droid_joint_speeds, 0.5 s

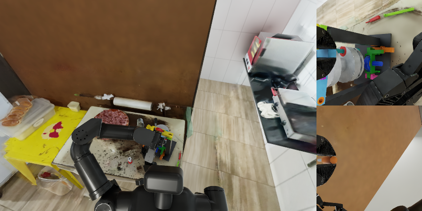R joints -12 -16 75 -111 53 34 -48, 357 118 275, 76 32 56, -24 -66 71, 13. L joints 50 144 66 -127 -17 -14 -60, 408 13 285, 47 -17 -86, 34 94 1, 14. Camera -121 26 1207, 68 1 -73, 4 -100 2

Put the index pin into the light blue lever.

[0.00, 0.00, 0.00, 0.00, 0.00, 0.00, 0.00, 1.00, 0.01, 0.02, 0.00, 0.04, 0.00, -0.01, 0.01, 1.00]
